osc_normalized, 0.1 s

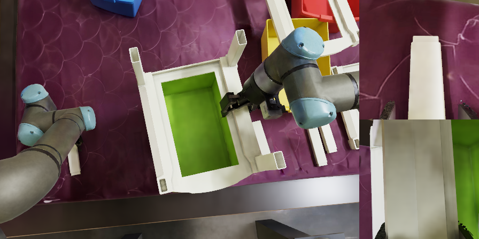R 472 -98 375, -22 35 -91, -4 93 36, 67. L 460 488 26, -50 -6 -86, -12 99 0, 65. Camera 299 76 1229, 19 -2 -98, -10 -99 0

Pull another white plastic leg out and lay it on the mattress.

[0.000, 0.000, 0.000, 0.000, 0.000, 0.000, 0.09, 0.003, 0.000, 0.042, 0.000, 0.000, 0.000, -0.50]
